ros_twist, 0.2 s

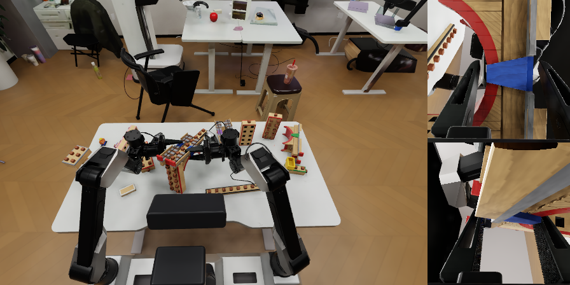R 368 21 164, -7 100 -2, -2 -2 -100, 43. L 409 58 154, 9 -100 -2, 25 1 97, 55. Camera -86 -54 804, 62 -4 -78, -4 -100 1

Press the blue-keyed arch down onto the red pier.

right_twist: {linear: {x: -0.007, y: 0.005, z: -0.002}, angular: {x: -0.01, y: 0.04, z: 0.03}}
right_gripper: {position: 0.000}
left_twist: {linear: {x: -0.003, y: 0.026, z: -0.002}, angular: {x: 0.00, y: 0.00, z: 0.00}}
left_gripper: {position: 0.054}
